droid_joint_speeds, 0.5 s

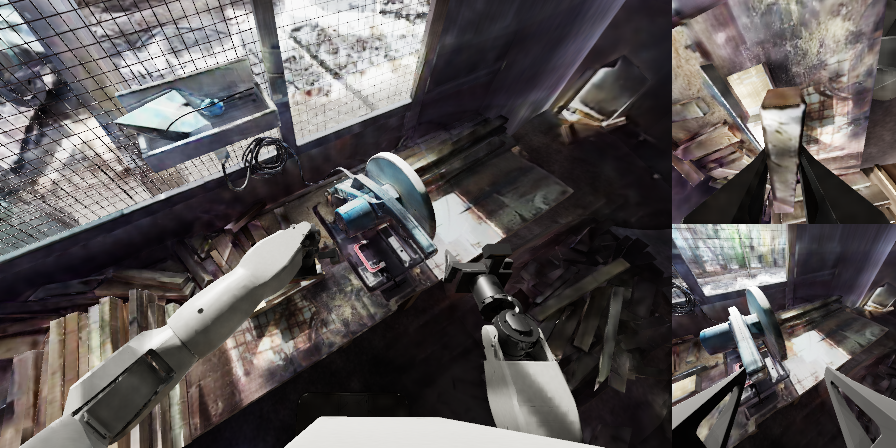R joints 30 -4 -3 127 -5 -27 1, 452 -247 360, 94 1 -35, 0 -100 -1, 89. L joints 21 33 -48 -90 -56 52 88, 484 170 168, -3 13 -99, -98 -20 1, 31. Torso joints -65. Base. Camera 159 57 949, 54 1 -84, 0 -100 -1

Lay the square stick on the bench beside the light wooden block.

[0.00, 0.00, 0.00, 0.00, 0.00, 0.00, 0.00, 0.01, -0.38, -0.48, 0.52, 0.20, -0.62, 0.06, 0.06, 1.00, 0.000, 0.000, 0.000, 0.000]
